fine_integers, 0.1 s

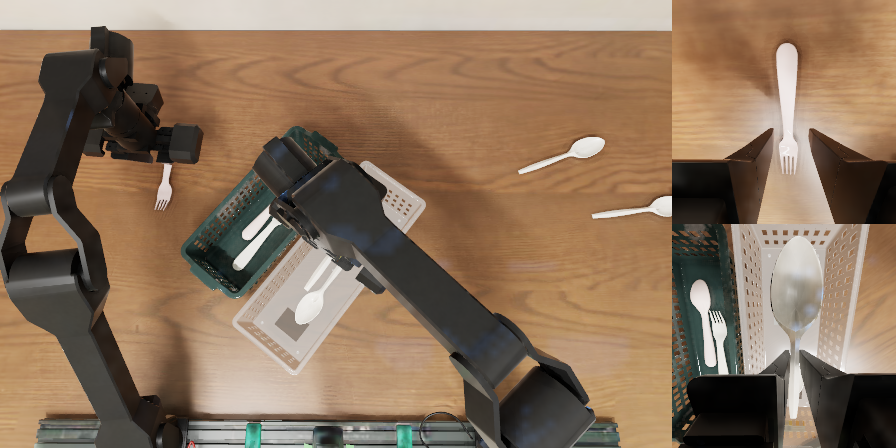R 292 -5 130, 8 -5 -100, -59 -81 -1, 7. L 454 313 53, -1 0 -100, -6 -100 0, 32. Camera 150 -6 753, 27 1 -96, 2 -100 0
29173,-463,13001,29667,-9641,1354,719,45429,31324,5335,-31394,979,202,3184

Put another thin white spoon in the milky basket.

28998,-199,10078,29671,-9679,1364,0,45421,31525,2882,-31496,572,194,3184
